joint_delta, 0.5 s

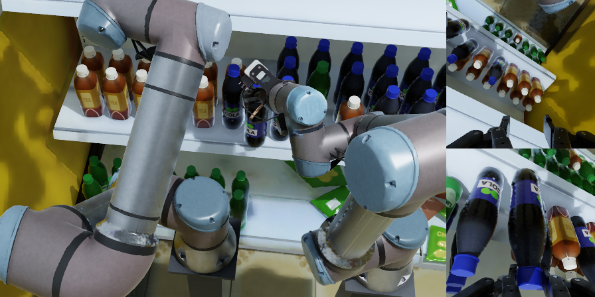R joints 116 -97 148 -191 -89 0, 355 116 726, 69 35 -64, -46 89 0, 32. L joints 75 -135 98 -72 -69 -45, 240 384 1036, 40 27 -88, -56 83 0, 45. Camera -579 100 1792, 57 6 -82, 11 -99 0

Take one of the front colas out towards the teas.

R501546461492463529468 L500500500500500500501
